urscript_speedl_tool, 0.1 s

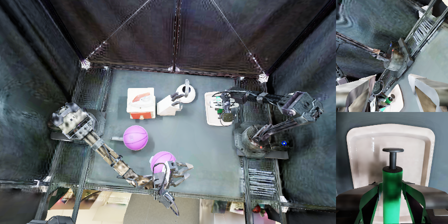R 321 995 438, 0 100 1, -100 0 -1, 29. L 99 786 68, 96 25 15, -15 87 -47, 47. Camera 1042, 2 92 39, 100 -2 0

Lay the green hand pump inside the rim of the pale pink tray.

speedl(in_tool([0.006, 0.000, 0.026, 0.00, 0.00, 0.00]), a=5) # right
rq_move(255) # right
speedl(in_tool([0.000, 0.000, 0.000, 0.00, 0.00, 0.00]), a=5) # left
rq_move(55) # left
